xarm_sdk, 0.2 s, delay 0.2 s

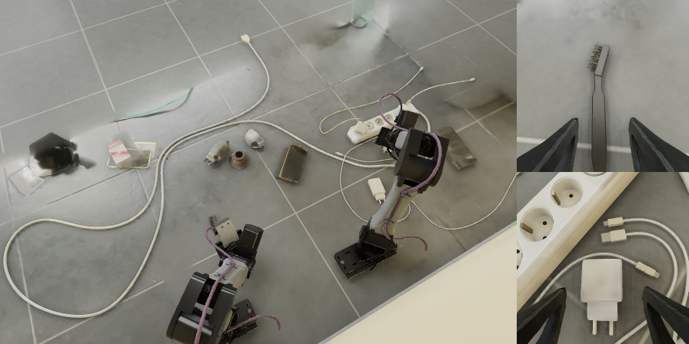R 309 -587 47, 37 -46 -80, -78 -63 0, 70. L 233 138 36, 68 9 -72, 12 -99 -1, 45. Camera -93 178 1090, 43 -20 -88, -43 -90 0
right.set_servo_cartesian([309.4, -587.3, 46.9, -179.8, -36.4, -51.4])
right.set_gripper_position(663)
left.set_servo_cartesian([233.4, 137.9, 36.4, -179.2, -43.6, 6.2])
left.set_gripper_position(426)

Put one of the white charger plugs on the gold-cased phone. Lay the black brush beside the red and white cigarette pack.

right.set_servo_cartesian([311.0, -589.3, 28.3, -179.8, -36.9, -51.2])
right.set_gripper_position(652)
left.set_servo_cartesian([232.6, 142.1, 21.1, -178.8, -43.7, 7.3])
left.set_gripper_position(422)
